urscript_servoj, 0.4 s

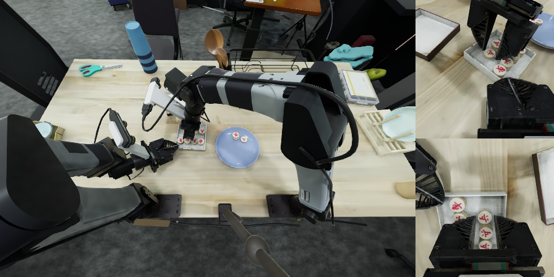R joints 51 128 101 -53 -8 -36, 279 137 20, 0 23 -97, 100 -4 -1, 34. L joints 36 86 16 -26 68 88, 206 180 31, 52 -77 -37, -79 -60 13, 0. Camera 21 65 525, 40 -1 -92, 0 -100 2
servoj([0.8833, 2.2253, 1.7667, -0.9295, -0.1450, -0.6302]) # right
rq_move(163) # right
servoj([0.6324, 1.5022, 0.2750, -0.4462, 1.1931, 1.5367]) # left
rq_move(255) # left

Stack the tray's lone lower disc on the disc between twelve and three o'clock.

servoj([0.8830, 2.2125, 1.7635, -0.9275, -0.1454, -0.6305]) # right
rq_move(211) # right
servoj([0.6366, 1.4897, 0.2641, -0.4423, 1.1666, 1.5368]) # left
